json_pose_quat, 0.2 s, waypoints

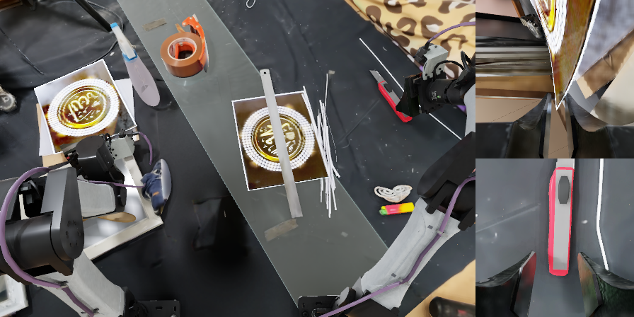R 506 -470 50, 57 26 -78, 39 -92 -2, 49. L 393 423 51, 69 63 -36, -41 -9 -91, 15. Camera 77 2 762, 37 -1 -93, -3 -100 0
{"right": {"position": [0.506, -0.470, 0.050], "rotation": [0.075, -0.924, -0.187, -0.323], "gripper": 0.049}, "left": {"position": [0.393, 0.423, 0.051], "rotation": [0.537, -0.717, 0.410, -0.170], "gripper": 0.015}}

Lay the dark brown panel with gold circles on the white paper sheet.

{"right": {"position": [0.519, -0.469, 0.033], "rotation": [0.070, -0.926, -0.181, -0.323]}, "left": {"position": [0.370, 0.404, 0.057], "rotation": [0.541, -0.715, 0.410, -0.166], "gripper": 0.016}}
